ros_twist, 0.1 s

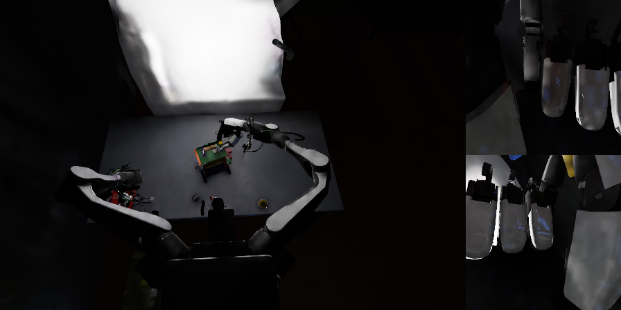R 451 -13 180, -57 79 -21, -82 -58 2, 15, tips 40 94 69, 41 53 75, 24 76 9, 40 74 -4, 55 72 -17. L 231 471 72, 18 -2 -98, 11 99 0, 29, tips 32 -98 73, 32 -43 75, 19 -71 12, 33 -72 -1, 47 -71 -13. Camera -169 -33 1194, 48 -3 -88, -4 -100 1

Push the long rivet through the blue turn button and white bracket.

right_twist: {linear: {x: 0.002, y: -0.001, z: -0.023}, angular: {x: 0.03, y: -0.09, z: 0.08}}
right_gripper: {position: 0.000}
right_thumb: {thumb_x: 0.000, thumb_y: 0.000, thumb_z: 0.000}
right_index: {index_x: 0.000, index_y: 0.000, index_z: 0.000}
right_middle: {middle_x: 0.000, middle_y: 0.000, middle_z: 0.000}
right_ring: {ring_x: 0.000, ring_y: 0.000, ring_z: 0.000}
right_little: {little_x: 0.000, little_y: 0.000, little_z: 0.000}
left_twist: {linear: {x: 0.000, y: 0.000, z: 0.000}, angular: {x: 0.00, y: 0.00, z: 0.00}}
left_gripper: {position: 0.035}
left_thumb: {thumb_x: 0.000, thumb_y: 0.000, thumb_z: 0.000}
left_index: {index_x: 0.000, index_y: 0.000, index_z: 0.000}
left_middle: {middle_x: 0.000, middle_y: 0.000, middle_z: 0.000}
left_ring: {ring_x: 0.000, ring_y: 0.000, ring_z: 0.000}
left_little: {little_x: 0.000, little_y: 0.000, little_z: 0.000}
